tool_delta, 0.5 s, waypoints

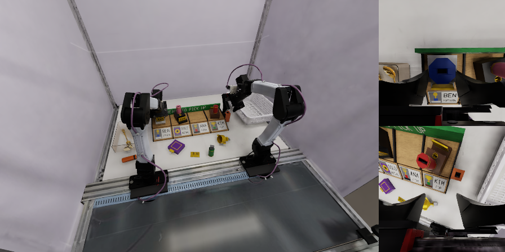R 261 611 818, -40 82 41, 88 20 44, 89. L -208 671 838, -13 70 70, 98 -2 19, 66. Camera 756, 0 68 74, 100 0 0

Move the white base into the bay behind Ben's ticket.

R500500500 L487500511500497500459
